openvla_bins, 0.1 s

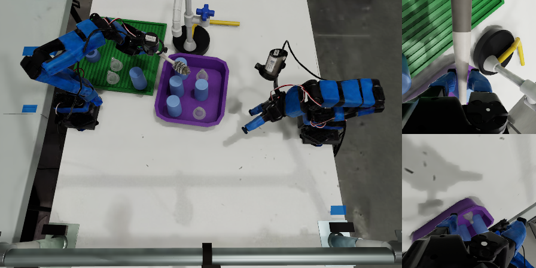R 128 -46 630, -68 23 70, -48 58 -66, 69. L -144 -248 673, 40 -5 91, 49 -83 -27, 15. Camera 672, 2 -33 -94

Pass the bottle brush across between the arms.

123 129 124 146 119 109 122 138 142 120 132 143 141 0
